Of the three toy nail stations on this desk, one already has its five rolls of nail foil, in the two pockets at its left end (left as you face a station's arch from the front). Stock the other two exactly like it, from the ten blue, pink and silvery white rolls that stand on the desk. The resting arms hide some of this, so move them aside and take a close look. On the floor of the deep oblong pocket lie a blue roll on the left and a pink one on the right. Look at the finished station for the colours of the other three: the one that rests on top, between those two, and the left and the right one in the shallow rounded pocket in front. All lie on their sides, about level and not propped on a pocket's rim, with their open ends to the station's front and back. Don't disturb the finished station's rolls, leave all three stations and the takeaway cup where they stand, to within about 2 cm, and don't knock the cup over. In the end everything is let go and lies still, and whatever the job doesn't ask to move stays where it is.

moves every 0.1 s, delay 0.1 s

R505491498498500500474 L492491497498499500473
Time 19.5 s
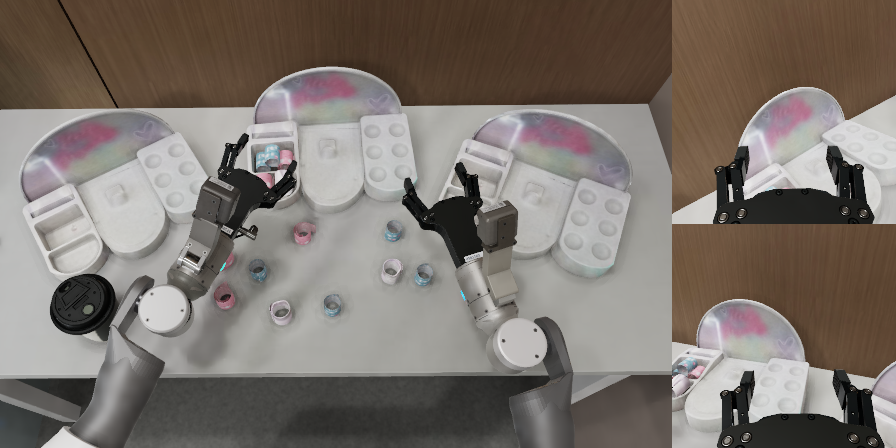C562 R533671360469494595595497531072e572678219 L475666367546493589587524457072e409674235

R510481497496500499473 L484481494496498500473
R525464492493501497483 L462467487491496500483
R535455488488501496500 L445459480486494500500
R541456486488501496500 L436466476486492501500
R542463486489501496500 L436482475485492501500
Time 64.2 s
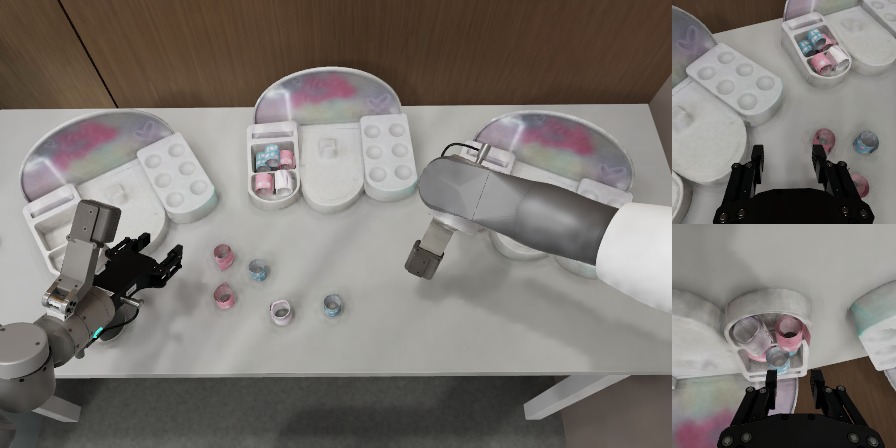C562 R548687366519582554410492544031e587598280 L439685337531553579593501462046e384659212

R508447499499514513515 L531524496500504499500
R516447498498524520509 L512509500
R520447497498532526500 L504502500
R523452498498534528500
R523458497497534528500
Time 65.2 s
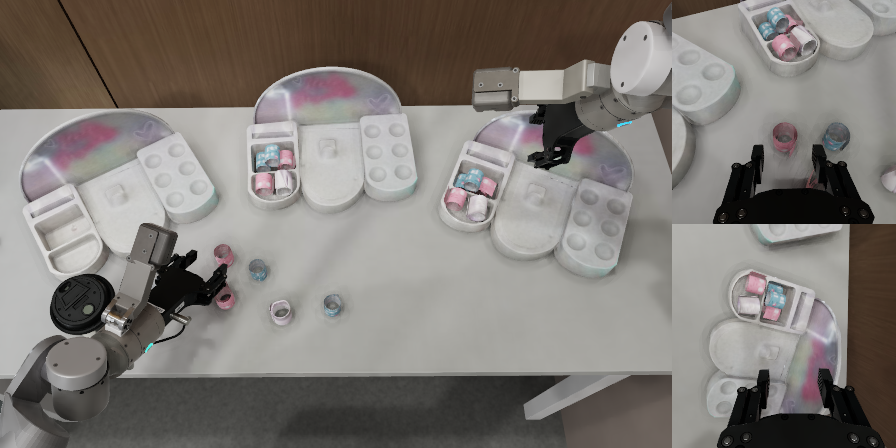C562 R565653360487592538517465592045e606596263 L450694335536553577591500458046e388662214

R526500495496534526500
R523500494496533527500
R523500495496533527500
R517500496498522519500
R510501497499512510500
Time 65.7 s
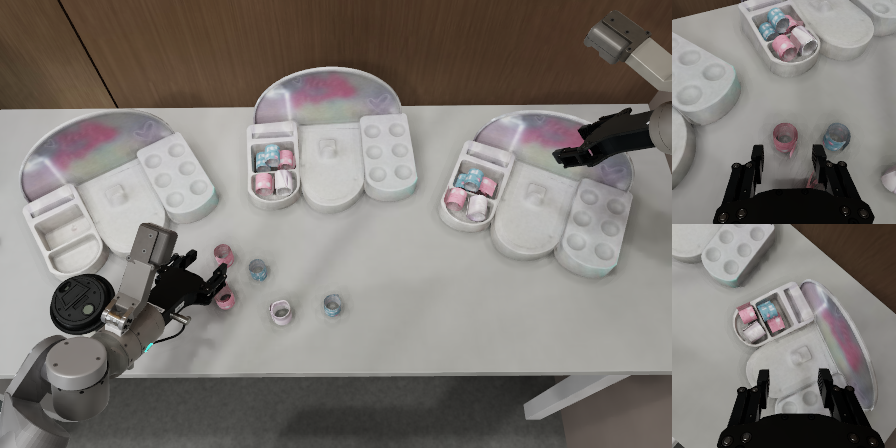C562 R577653358469584545577494564045e614605252 L450694335536553577591500458046e388662214

R503499498499505505500
hold
hold
hold
hold
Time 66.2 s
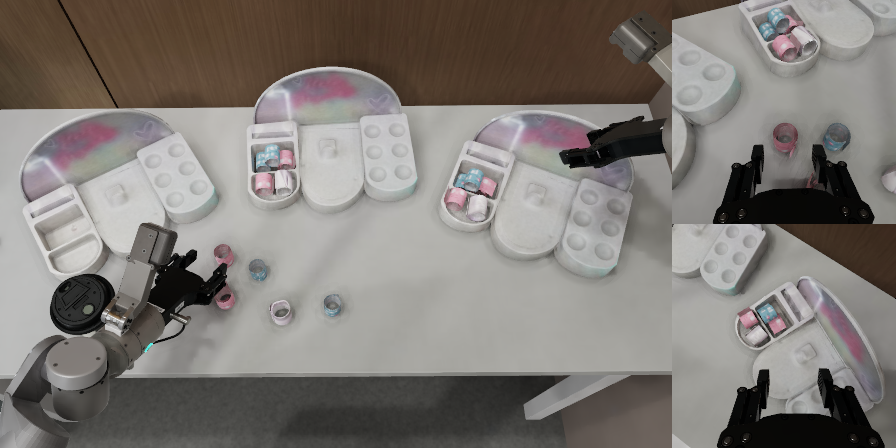C562 R578653357466582546582501558045e615607250 L450694335536553577591500458046e388663214

L502508506
L504516511
L507521512
L508521513
L507516510499501499490
L506512506499501499490
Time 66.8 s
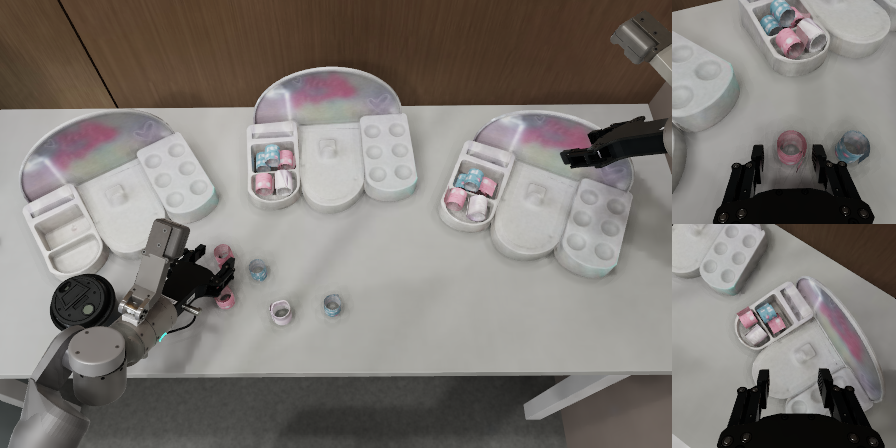C562 R578653357466582546582501558045e615607250 L451702341535553577591500458044e391665218

L503506503500500500474
L502503499500500500479
L501501499500501500488
L501501499499501500489
L501501498499500500489
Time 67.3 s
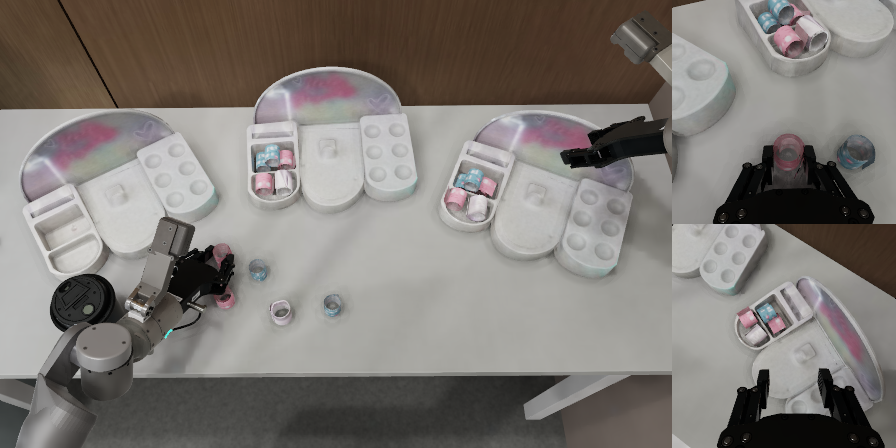C562 R578653357466582546582501558045e615607250 L452703343536553577591500458027e392666220

L501501499500500500489
L501491498
L501482498
L496467500501505505490
L491457501502509509490
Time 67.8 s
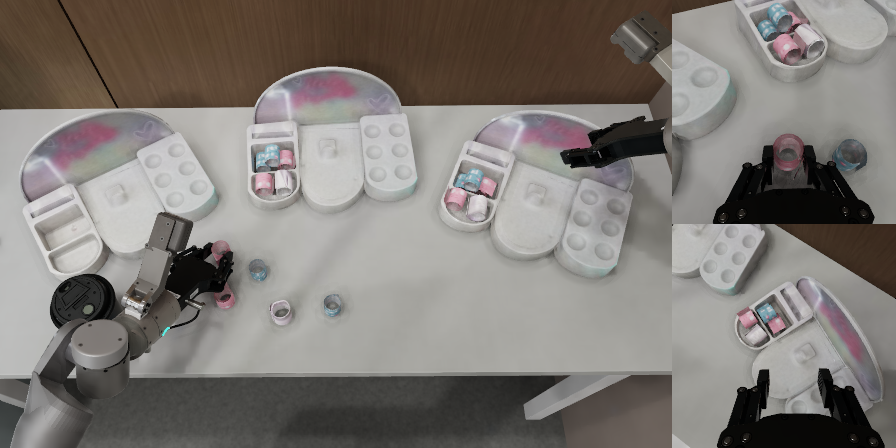C562 R578653357466582546582501558045e615607250 L452699342536554576590501456027e390664221

L476457506506518522490
L466466507507527533490
L458482508505529538490
L456494509504529538490
L456500508501528536490
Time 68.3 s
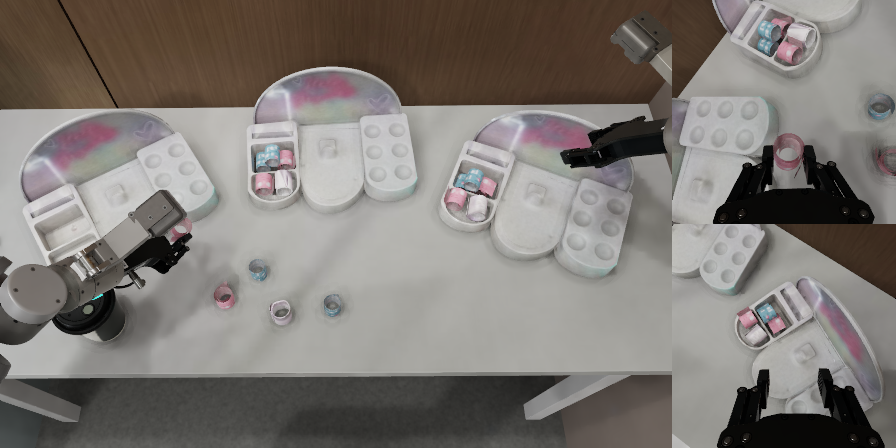C562 R578653357466582546582501558045e615607250 L438684345537566565553543427027e374642232

L456499508498526535490
L457498509496525533490
L459498509494526531490
L460498509492526528490
L460498509490526526490
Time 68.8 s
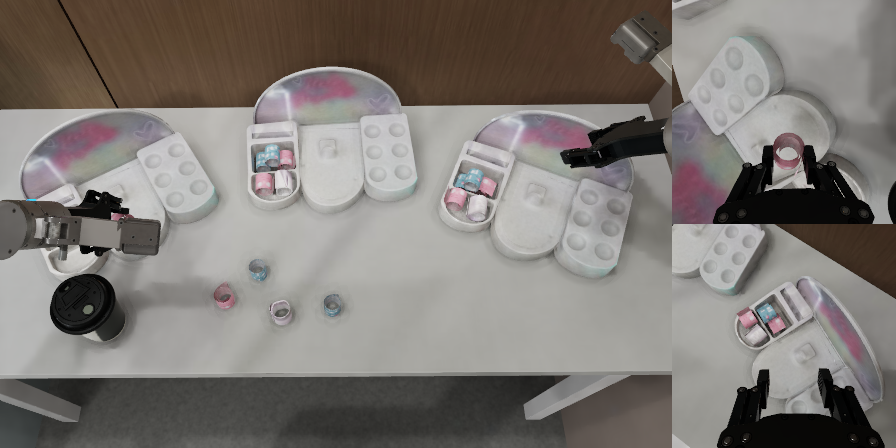C562 R578653357466582547582501558045e615607250 L416685348517588545478548415027e373629244

L460505509489527523490
L461511509488527521490e514484533
L460516508487527519490e515481532
L458517508487528518490
L470513505491519512490
